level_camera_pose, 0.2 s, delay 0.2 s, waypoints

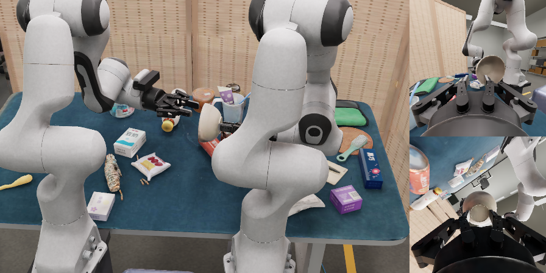R 61 886 1214, -97 -1 24, -20 -50 -84, 49. L -44 887 1310, 90 -1 -43, -43 -1 -90, 40. Camera 1088, 0 61 80, 100 0 0
R515721553403499524480450416049 L489722577590499457457499410040

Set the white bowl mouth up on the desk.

R515722554403500524479450416038 L496720574590500457457500410040
